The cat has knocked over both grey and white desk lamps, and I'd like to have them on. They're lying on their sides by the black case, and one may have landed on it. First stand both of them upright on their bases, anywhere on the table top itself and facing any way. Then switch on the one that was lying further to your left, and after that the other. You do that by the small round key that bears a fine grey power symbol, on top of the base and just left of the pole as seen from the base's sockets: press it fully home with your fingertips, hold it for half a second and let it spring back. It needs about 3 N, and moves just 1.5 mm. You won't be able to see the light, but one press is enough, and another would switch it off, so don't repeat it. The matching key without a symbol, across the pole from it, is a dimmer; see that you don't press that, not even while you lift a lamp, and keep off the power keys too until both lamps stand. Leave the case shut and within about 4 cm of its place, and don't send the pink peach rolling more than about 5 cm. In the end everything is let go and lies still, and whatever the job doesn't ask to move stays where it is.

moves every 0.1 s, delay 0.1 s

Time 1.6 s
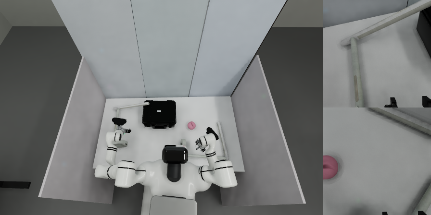C561 R570841353506599515552510415051e579780294 L424843391499587549599509486051e422772297

R525519477494534498500e501500496 L458514511504497505500
R521517480495529498500e508499500 L465512510503497504500
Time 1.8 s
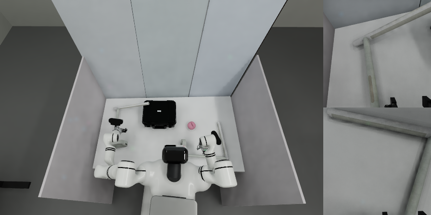C561 R575845348510599510529506404051e577781293 L415846393495585552598513488051e422772297

R522515484495524497500 L472508510503497503500
R515511489497517498500 L483506507502499502500
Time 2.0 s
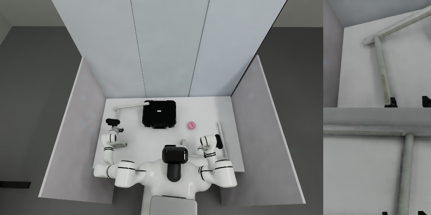C561 R579848344513599504509502400051e578781293 L409848395491584553598516491051e421771298

R509508493498511499500 L488504504502499501500
R503504497499505500500e511498502 L494501503
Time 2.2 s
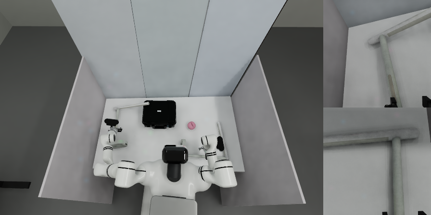C561 R582850342515599500498500400051e578781293 L405849396490583554598517492051e421771299

R502501499e512498502 L498500501
hold
